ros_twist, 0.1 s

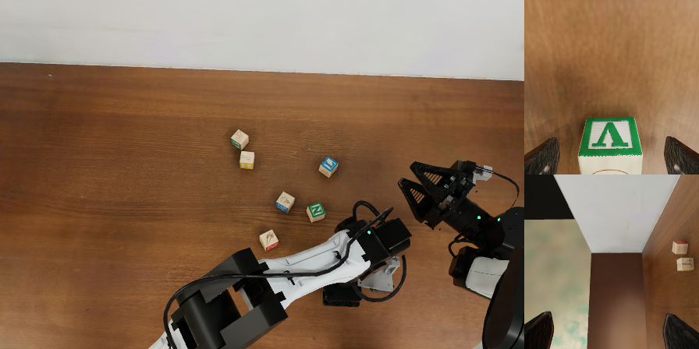R 385 -231 196, 64 77 1, -1 3 -100, 67. L 225 -116 23, -1 2 -100, -100 -3 1, 68. Camera 37 26 906, 43 1 -90, 5 -100 1

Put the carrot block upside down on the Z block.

right_twist: {linear: {x: 0.000, y: 0.000, z: 0.000}, angular: {x: 0.00, y: 0.00, z: 0.00}}
right_gripper: {position: 0.068}
left_twist: {linear: {x: 0.016, y: 0.060, z: 0.123}, angular: {x: 0.05, y: 0.04, z: 0.36}}
left_gripper: {position: 0.068}
